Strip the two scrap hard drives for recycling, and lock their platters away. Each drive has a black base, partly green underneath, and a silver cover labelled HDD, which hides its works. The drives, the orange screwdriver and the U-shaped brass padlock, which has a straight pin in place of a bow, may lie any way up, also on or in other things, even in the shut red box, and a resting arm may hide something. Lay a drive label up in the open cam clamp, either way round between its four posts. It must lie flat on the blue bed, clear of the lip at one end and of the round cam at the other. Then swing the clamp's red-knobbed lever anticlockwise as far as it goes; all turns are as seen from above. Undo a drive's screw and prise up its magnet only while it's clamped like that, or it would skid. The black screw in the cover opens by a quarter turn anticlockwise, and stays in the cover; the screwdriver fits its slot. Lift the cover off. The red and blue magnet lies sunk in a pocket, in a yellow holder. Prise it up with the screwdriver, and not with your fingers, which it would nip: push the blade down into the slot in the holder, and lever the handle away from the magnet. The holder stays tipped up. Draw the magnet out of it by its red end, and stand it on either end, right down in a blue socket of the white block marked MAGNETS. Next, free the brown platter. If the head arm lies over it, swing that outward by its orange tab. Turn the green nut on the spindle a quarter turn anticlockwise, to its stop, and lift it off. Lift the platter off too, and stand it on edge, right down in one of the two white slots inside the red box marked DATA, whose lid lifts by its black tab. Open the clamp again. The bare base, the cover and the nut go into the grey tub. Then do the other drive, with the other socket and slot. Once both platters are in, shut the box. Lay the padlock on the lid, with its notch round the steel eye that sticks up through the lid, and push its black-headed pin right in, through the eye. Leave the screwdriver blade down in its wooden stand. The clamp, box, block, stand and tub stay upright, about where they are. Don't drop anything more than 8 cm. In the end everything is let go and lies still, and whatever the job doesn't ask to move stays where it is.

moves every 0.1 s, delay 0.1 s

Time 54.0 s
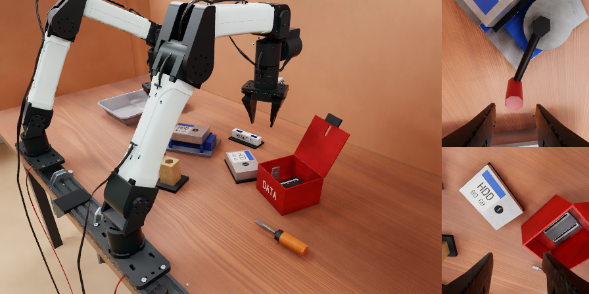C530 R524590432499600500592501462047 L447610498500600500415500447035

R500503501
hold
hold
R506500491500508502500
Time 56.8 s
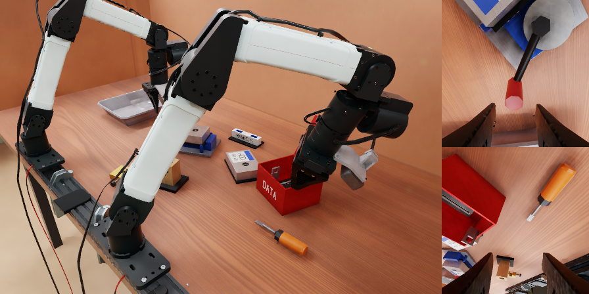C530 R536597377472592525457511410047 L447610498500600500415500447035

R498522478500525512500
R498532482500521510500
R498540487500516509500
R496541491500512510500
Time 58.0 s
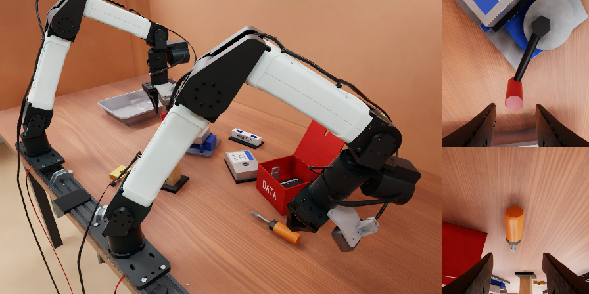C530 R536615369472590534431506428047 L447610498500600500415500447035

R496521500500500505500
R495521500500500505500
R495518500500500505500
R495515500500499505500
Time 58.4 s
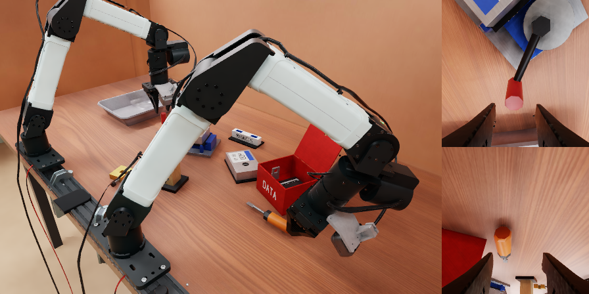C530 R536618369473590534431506428047 L447610498500600500415500447035

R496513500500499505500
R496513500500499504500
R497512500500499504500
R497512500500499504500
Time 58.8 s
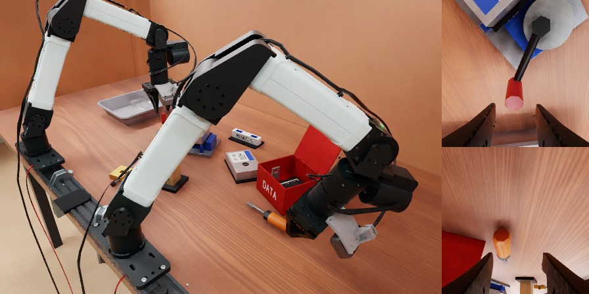C530 R536619369472590534431506428047 L447610498500600500415500447035

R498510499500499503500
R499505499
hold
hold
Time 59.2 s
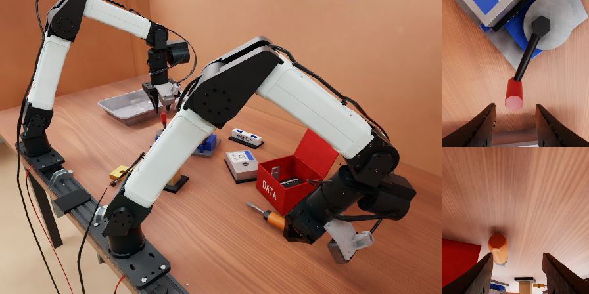C530 R535621369469589534431504428047 L447610498500600500415500447035

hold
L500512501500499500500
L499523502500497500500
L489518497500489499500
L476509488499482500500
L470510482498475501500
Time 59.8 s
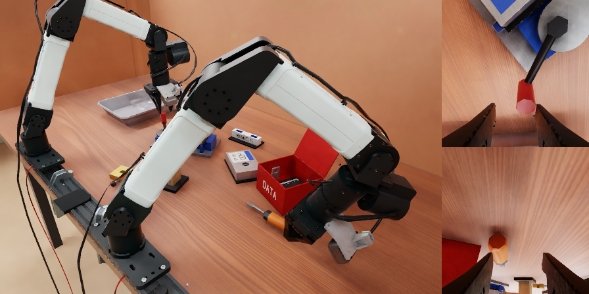C530 R535621369469589534431504427047 L447613498505600503420506440035

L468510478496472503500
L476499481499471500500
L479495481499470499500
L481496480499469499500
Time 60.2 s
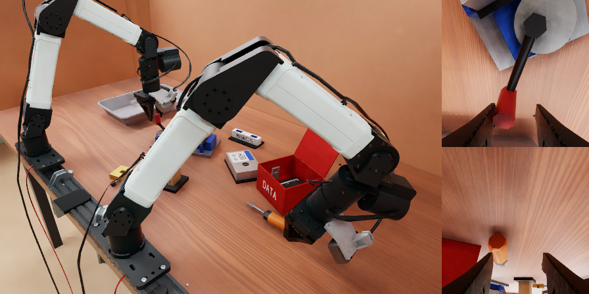C530 R535621369469589534431504427047 L440615494502600502437503423035

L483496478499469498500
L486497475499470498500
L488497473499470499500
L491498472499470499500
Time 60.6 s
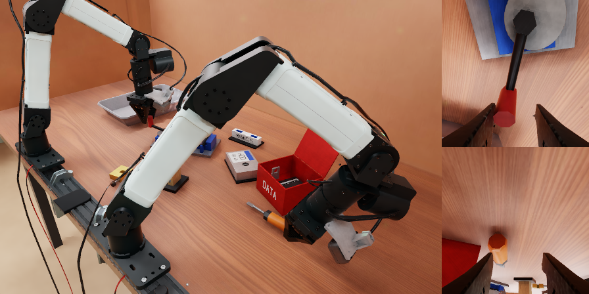C530 R535621369469589534431504427047 L436615488502600502461503408035

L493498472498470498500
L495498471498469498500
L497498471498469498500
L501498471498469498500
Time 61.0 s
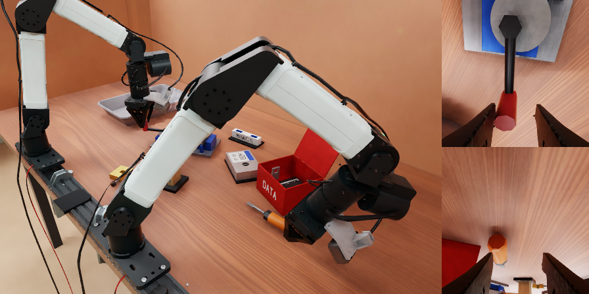C530 R535621369469589534431504427047 L435615481502600503488503401035

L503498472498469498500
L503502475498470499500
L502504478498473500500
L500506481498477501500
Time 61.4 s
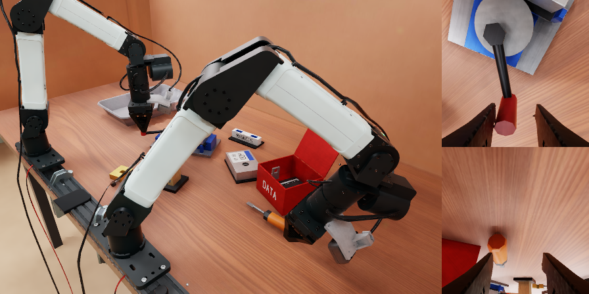C530 R535621369469589534431504427047 L437615474501600502515502401035

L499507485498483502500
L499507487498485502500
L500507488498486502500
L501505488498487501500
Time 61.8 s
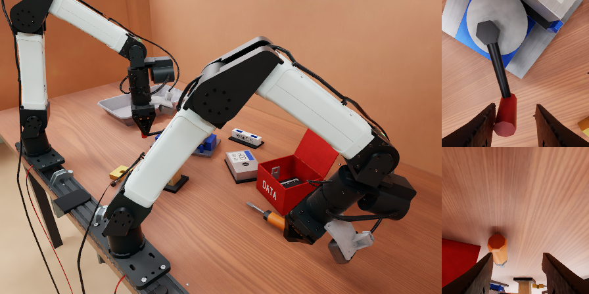C530 R535621369469589534431504427047 L438616471500600502529502404035

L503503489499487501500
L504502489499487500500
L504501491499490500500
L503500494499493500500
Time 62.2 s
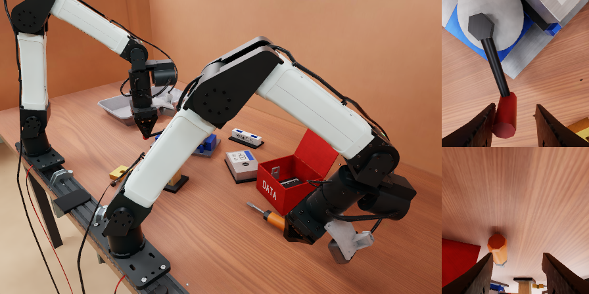C530 R535621369469589534431504427047 L439617468499600501539501408035

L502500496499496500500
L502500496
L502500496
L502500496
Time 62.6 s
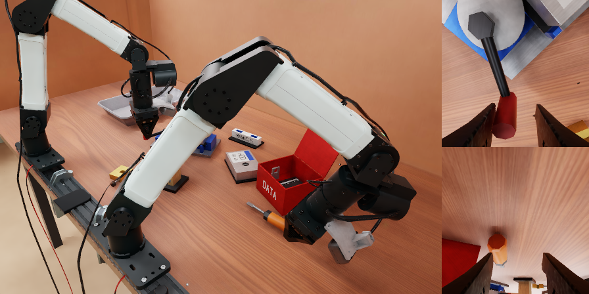C530 R535621369469589534431504427047 L440617468499600501542501409035

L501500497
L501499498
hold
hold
